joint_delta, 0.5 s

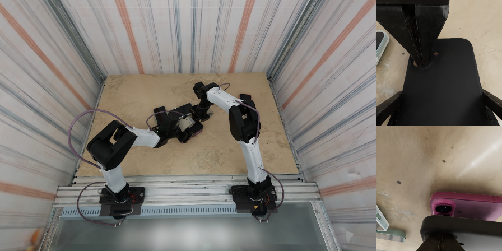R joints 27 134 110 -65 -23 81, 375 -39 31, -17 35 -92, -81 -58 -7, 0. L joints -40 106 45 23 12 10, 327 -9 37, 46 -65 -61, -82 -58 0, 75. Camera -114 -2 849, 50 0 -87, -1 -100 0

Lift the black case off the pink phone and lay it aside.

R480463583394508489500 L502512498530500500480
